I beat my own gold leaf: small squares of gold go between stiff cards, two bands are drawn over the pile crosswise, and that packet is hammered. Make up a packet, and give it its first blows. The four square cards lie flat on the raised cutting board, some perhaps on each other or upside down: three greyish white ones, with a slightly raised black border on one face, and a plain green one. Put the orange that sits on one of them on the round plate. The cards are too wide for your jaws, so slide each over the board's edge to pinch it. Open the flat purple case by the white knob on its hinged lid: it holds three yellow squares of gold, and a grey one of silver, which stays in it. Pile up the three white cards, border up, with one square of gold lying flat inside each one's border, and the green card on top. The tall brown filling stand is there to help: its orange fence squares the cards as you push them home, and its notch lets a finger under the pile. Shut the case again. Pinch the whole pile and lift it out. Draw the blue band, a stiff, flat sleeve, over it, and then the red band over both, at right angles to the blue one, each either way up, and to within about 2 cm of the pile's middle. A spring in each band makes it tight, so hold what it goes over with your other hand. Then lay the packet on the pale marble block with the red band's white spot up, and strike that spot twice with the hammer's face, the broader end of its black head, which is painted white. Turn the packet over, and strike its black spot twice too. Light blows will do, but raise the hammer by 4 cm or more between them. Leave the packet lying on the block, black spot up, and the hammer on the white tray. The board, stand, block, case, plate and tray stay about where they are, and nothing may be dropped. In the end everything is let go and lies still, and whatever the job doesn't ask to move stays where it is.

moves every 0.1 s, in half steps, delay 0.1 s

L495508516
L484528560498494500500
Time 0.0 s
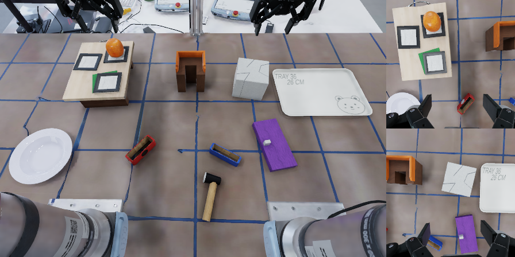C560 R557593382498599510600502506082 L437590380499600505600502495081

L466562621496490498500
L444604684496484498500
L425650732494478498500
L436630692496482498500
L424658700494480498500
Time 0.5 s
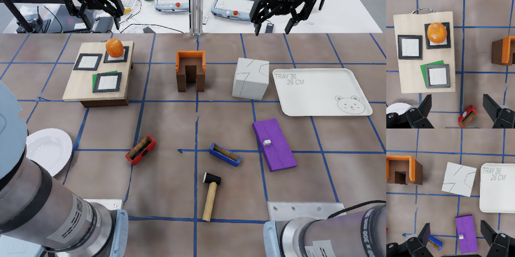C560 R557593382498599510600502506082 L432600400499600503600501500081

L418672691494480498500
L433640648496486498500
L434642636496486498500
L447616602498488498500
L462584573498492500500
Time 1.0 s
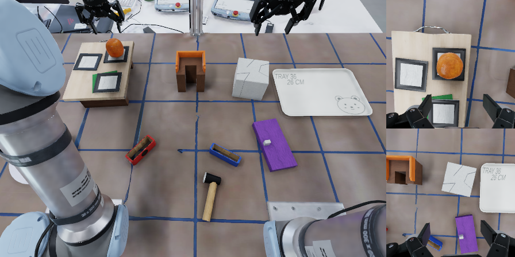C560 R557593382498599510600502506082 L421623425500600500600500509081

L475554545
L485530526
L492514514
L496506508
L498502504
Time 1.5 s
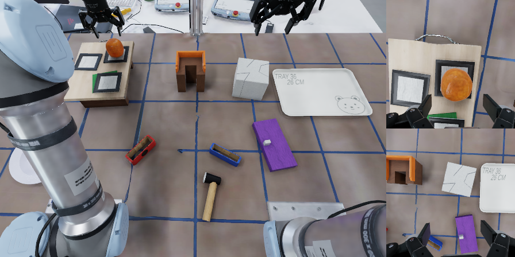C560 R557593382498599510600502506082 L418631432500600499599500512081

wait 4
L500504500
L502508500
L502518500
L504530498
L504538498
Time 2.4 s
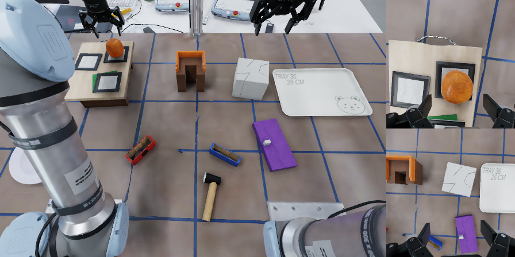C560 R557593382498599510600502506082 L417632433500600499599500512081

L504544498
L504546498
L504548498
L504548496
L504548496
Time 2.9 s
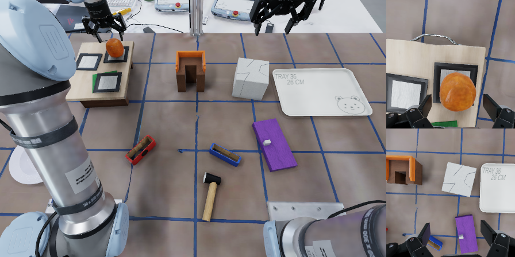C560 R557593382498599510600502506082 L417638433500600499599500512081

L504542496
L504538496
L504530498
L504524498
L502516498
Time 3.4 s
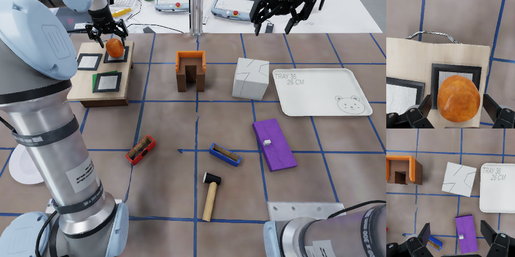C560 R557593382498599510600502506082 L417644433500600499599500512081

L502510498
L502508498500500498460
L502506498500500498460
L502504498500500498460
L502502498
